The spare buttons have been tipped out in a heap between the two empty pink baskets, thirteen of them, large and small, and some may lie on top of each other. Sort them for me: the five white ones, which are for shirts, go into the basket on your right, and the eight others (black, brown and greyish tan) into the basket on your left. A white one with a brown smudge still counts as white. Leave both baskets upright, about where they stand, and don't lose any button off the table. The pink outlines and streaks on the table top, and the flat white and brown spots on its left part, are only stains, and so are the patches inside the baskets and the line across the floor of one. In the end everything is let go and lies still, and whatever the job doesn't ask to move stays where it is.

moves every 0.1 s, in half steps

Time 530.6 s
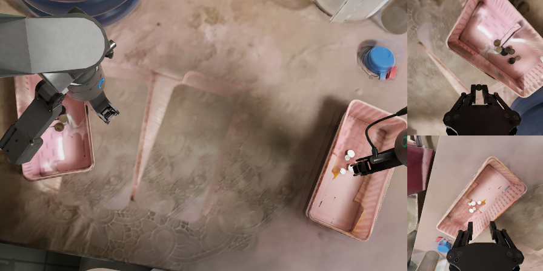C577 R583685277500600500404500473033e630598217 L470691299499600501429498570013e401597279

L403500472
L424500477
L442500481
L471518489
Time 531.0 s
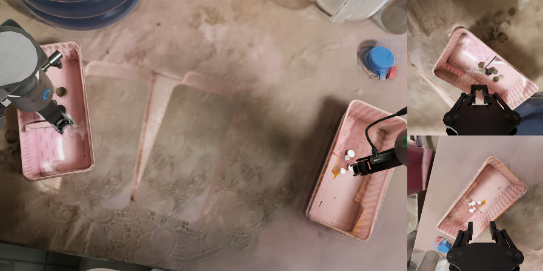C577 R583685277500600500404500473033e630598217 L456692296499600501429498570013e389601267

L493538495
L501560494
L502574496
L501564492
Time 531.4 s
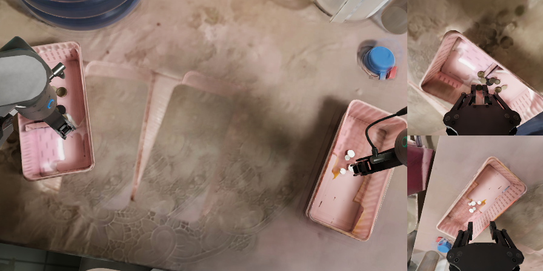C577 R583685277500600500404500473033e630598217 L455703296499600501429498570013e389605268

L501548494
L502528496
L502514496
L502506498500500498520
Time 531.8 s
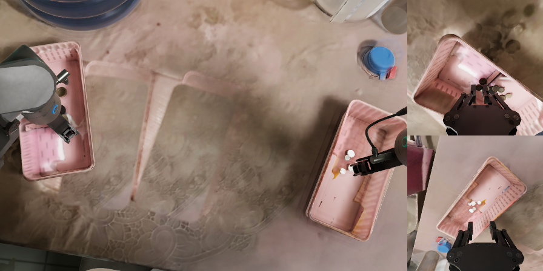C577 R583685277500600500404500473033e630598217 L455708295499600501429499570016e390607269

L500502498500500498520
L500500498500500500514
hold
hold
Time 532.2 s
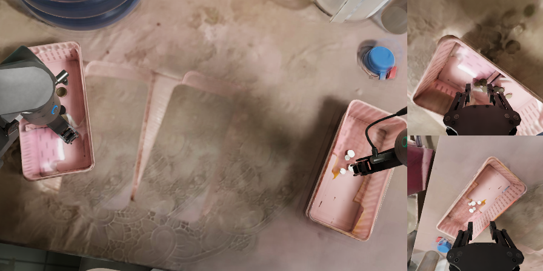C577 R583685277500600500404500473033e630598217 L455708295499600501429499570032e390607269

hold
hold
L502490500
L500478500
L498452500
